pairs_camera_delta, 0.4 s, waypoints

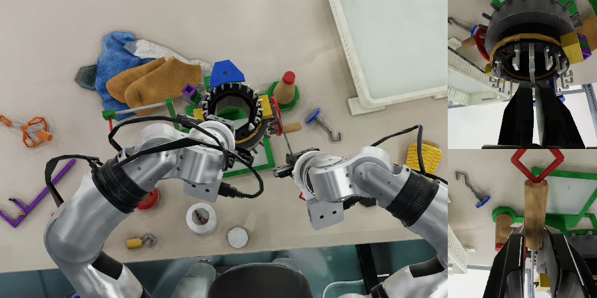R 121 27 760, -12 -7 99, -94 32 -9, 13. L 0 -32 705, 17 -26 95, -95 -30 8, 3. Camera 927, 0 -26 -96

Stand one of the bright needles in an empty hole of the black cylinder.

R: position x=+1 y=+2 z=+1 rotation rx=-0.6 ry=+0.2 rz=-0.6 grip=-13 | L: position x=-1 y=+4 z=+13 rotation rx=+0.1 ry=+0.0 rz=+0.0 grip=-3
